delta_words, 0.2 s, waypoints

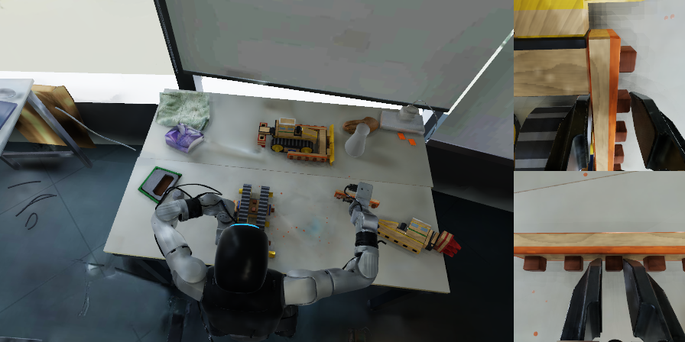R 366 1046 486, 22 73 65, 95 -1 -30, 13. L -96 1085 396, 1 100 -2, -99 1 16, 27. Camera 1107, 0 86 51, 100 0 0

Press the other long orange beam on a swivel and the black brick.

R left 76 down 1 near 30 tipnear 2 ccw 28 tipleft 1 close 13 L right 1 down 1 near 1 tipaway 0 close 27
